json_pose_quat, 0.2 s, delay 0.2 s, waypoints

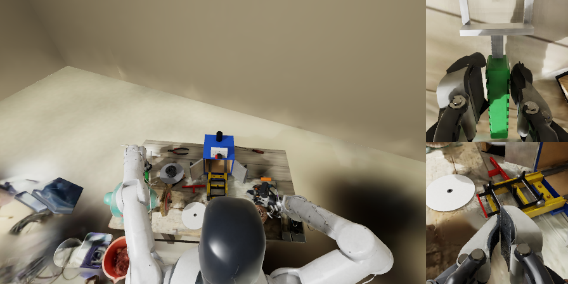R 402 -130 201, 32 92 -21, 95 -33 0, 0. L 570 498 43, 17 5 -98, 30 -96 0, 22. Camera -42 31 1106, 65 4 -76, 9 -100 2
{"right": {"position": [0.402, -0.130, 0.201], "rotation": [0.366, -0.633, -0.451, -0.512], "gripper": 0.000}, "left": {"position": [0.570, 0.498, 0.043], "rotation": [0.011, -0.985, -0.149, -0.090], "gripper": 0.022}}

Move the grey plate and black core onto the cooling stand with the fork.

{"right": {"position": [0.401, -0.129, 0.201], "rotation": [0.365, -0.634, -0.452, -0.511]}, "left": {"position": [0.572, 0.503, 0.033], "rotation": [0.011, -0.985, -0.149, -0.089], "gripper": 0.000}}
